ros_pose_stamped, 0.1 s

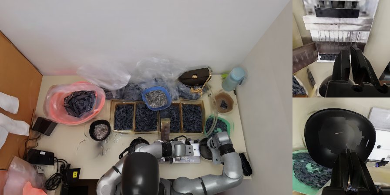R 208 -315 59, 0 0 -100, -15 99 0, 1. L 175 -130 51, -1 0 -100, -100 -3 1, 5. Camera 26 -4 1120, 39 1 -92, 3 -100 0
right_pose: {position: {x: 0.2081, y: -0.3152, z: 0.0590}, orientation: {x: 0.074, y: -0.997, z: 0.002, w: 0.002}}
right_gripper: {position: 0.0010}
left_pose: {position: {x: 0.1749, y: -0.1301, z: 0.0513}, orientation: {x: 0.716, y: -0.698, z: -0.003, w: 0.001}}
left_gripper: {position: 0.0048}

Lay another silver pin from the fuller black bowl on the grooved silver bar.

right_pose: {position: {x: 0.2098, y: -0.3096, z: 0.0676}, orientation: {x: 0.074, y: -0.997, z: -0.002, w: 0.001}}
right_gripper: {position: 0.0000}
left_pose: {position: {x: 0.1751, y: -0.1287, z: 0.0584}, orientation: {x: 0.716, y: -0.698, z: -0.003, w: 0.000}}
left_gripper: {position: 0.0040}
